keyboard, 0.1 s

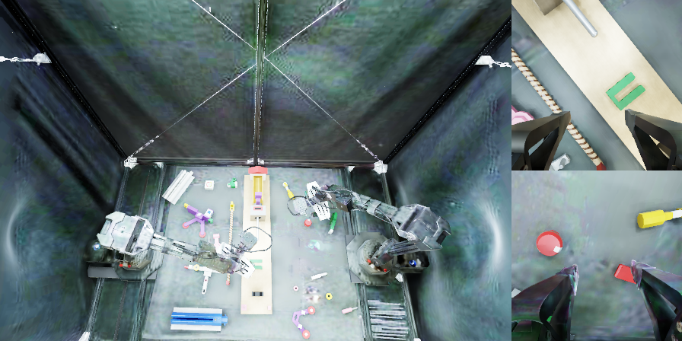R 253 1130 406, -20 97 11, -32 -17 93, 53. L -30 1141 188, 25 94 25, 78 -4 -63, 60. Camera 1216, 2 89 45, 100 -2 0

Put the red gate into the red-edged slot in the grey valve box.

R> d2 w5 q2 l1 x1
